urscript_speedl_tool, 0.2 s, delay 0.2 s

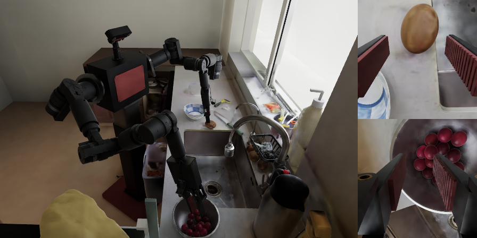R 64 695 445, 27 94 -21, -78 34 53, 31. L 182 746 1103, 17 98 11, -14 13 -98, 63. Camera 824, 0 57 82, 100 0 0

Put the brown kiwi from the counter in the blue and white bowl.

speedl(in_tool([0.000, 0.000, 0.000, 0.00, 0.00, 0.00]), a=5) # right
rq_move(155) # right
speedl(in_tool([-0.001, 0.001, 0.000, 0.01, -0.01, -0.02]), a=5) # left
rq_move(65) # left
